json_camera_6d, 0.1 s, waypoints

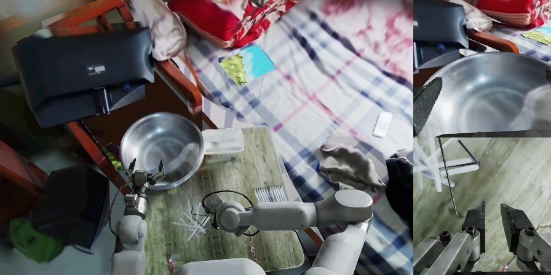R 52 327 1218, -4 28 96, 72 -65 23, 19. L -228 84 1193, 7 -73 68, 100 4 -5, 100. Camera 1336, 0 -44 -90
{"right": {"position": [0.052, 0.327, 1.218], "rotation": [-0.690, -0.702, 0.177, 0.722, -0.653, 0.228], "gripper": 0.019}, "left": {"position": [-0.228, 0.084, 1.193], "rotation": [-0.009, -0.679, -0.734, 0.998, 0.042, -0.052], "gripper": 0.100}}

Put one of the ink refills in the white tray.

{"right": {"position": [0.043, 0.346, 1.222], "rotation": [-0.719, -0.655, 0.233, 0.695, -0.668, 0.267], "gripper": 0.019}, "left": {"position": [-0.228, 0.084, 1.193], "rotation": [-0.009, -0.679, -0.734, 0.998, 0.042, -0.052], "gripper": 0.100}}
